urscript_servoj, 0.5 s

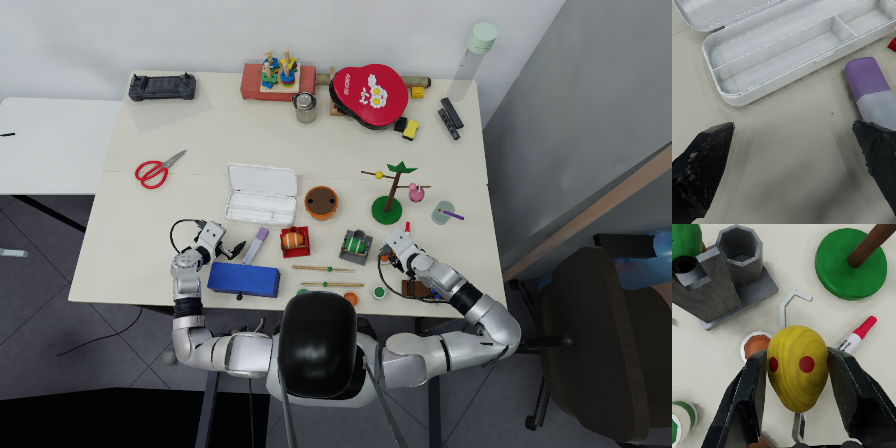R joints -46 -85 49 -30 77 41 -5, 285 -159 66, 51 34 -79, 69 -71 14, 40. L joints -5 54 13 9 -21 24 -51, 312 299 36, 71 -40 -58, -53 -84 -7, 83. Camera -5 -18 1004, 35 2 -94, 6 -100 0
servoj([-0.8010, -1.4891, 0.8554, -0.5316, 1.3476, 0.7231, -0.0794]) # right
rq_move(133) # right
servoj([-0.0948, 0.9373, 0.2334, 0.1512, -0.3590, 0.4195, -0.8899]) # left
rq_move(0) # left

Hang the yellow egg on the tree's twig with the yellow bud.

servoj([-1.1880, -1.2023, 1.0347, -0.4338, 0.9727, 1.0659, 0.1138]) # right
rq_move(255) # right
